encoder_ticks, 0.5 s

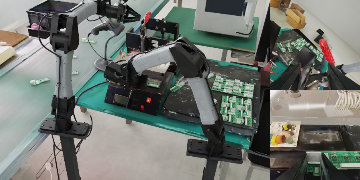R joints 74 114 83 -48 60 77, 249 31 127, 85 -15 -50, -16 -99 2, 24. L joints -10 105 105 -35 71 -2, 407 81 359, 11 -98 -19, -79 -20 57, 43. Camera -876 -176 883, 80 17 -58, 21 -98 0
2891,3351,2990,1498,2726,2926,24,1939,3243,3239,1646,2852,2029,43

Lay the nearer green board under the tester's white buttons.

2891,3351,2991,1498,2726,2927,12,1930,3241,3248,1653,2863,2021,44
